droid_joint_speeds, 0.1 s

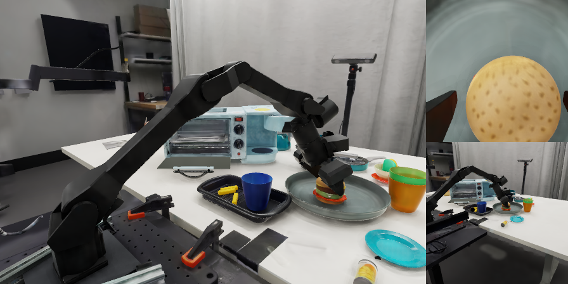R joints -14 143 119 -40 12 22, 555 -180 51, 36 -31 -88, -64 -77 1, 86. Camera -71 -389 332, 67 69 -26, 71 -70 -3

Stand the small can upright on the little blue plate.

[0.02, -0.15, -0.09, -0.07, 0.01, 0.02, 0.00]
